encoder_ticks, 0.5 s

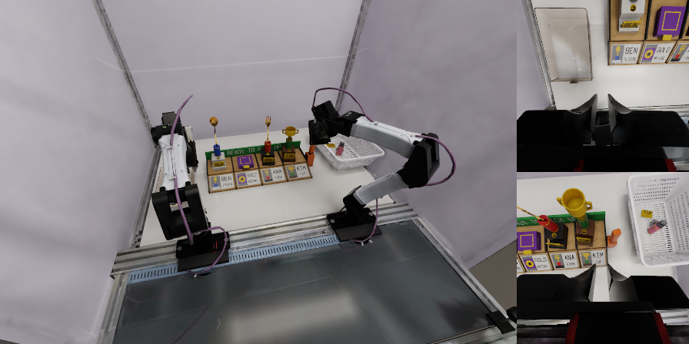R joints 30 63 59 -40 28 22, 285 -215 223, 79 -7 -61, -8 -100 2, 23. L joints 8 57 65 -64 8 5, 216 313 217, 57 -6 -82, -2 -100 6, 22. Camera -432 176 756, 72 -14 -68, -19 -98 0
2393,2759,2724,1592,2362,2300,23,2135,2692,2782,1321,2143,2107,22

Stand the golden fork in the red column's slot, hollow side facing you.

2044,2688,2808,1302,2040,2032,23,2152,2681,2811,1292,2114,2129,22
